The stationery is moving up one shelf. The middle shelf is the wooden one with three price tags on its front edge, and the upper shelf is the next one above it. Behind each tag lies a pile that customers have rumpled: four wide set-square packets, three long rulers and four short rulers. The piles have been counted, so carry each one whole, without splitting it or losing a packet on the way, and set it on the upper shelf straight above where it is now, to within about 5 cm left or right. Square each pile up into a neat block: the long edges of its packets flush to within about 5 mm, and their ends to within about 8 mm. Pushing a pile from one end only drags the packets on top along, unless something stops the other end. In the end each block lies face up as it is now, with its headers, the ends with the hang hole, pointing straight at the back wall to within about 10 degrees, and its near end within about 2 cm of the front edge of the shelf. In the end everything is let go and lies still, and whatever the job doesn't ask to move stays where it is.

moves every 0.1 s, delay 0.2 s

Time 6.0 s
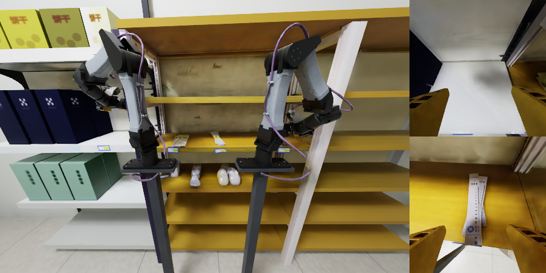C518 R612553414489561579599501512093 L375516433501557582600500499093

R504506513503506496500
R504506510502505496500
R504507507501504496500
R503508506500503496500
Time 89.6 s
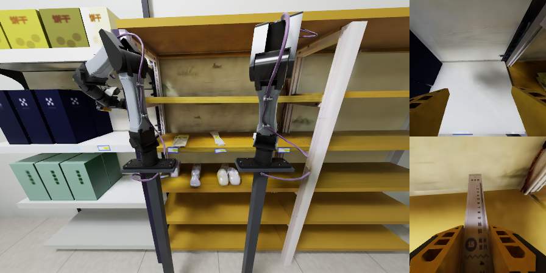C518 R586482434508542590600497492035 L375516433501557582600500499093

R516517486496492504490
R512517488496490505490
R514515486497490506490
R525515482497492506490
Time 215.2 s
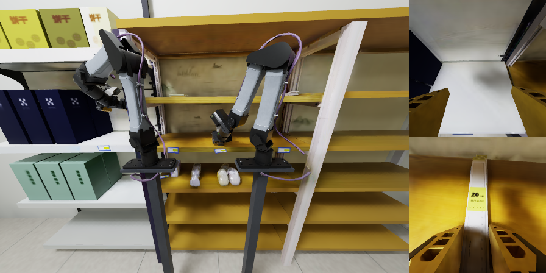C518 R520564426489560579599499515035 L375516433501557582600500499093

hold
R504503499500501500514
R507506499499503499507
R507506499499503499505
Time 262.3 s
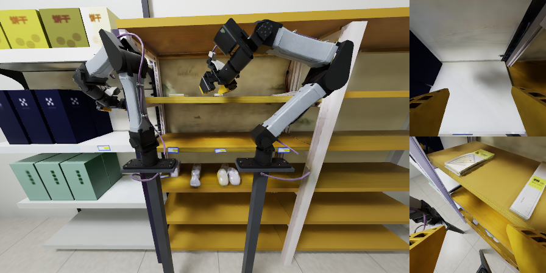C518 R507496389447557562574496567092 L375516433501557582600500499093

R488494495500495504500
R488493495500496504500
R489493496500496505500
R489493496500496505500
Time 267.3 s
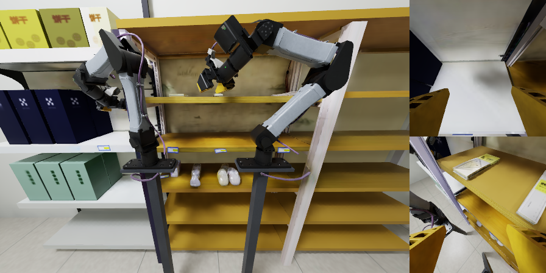C518 R504494387442555560571500570092 L375516433501557582600500499093

done
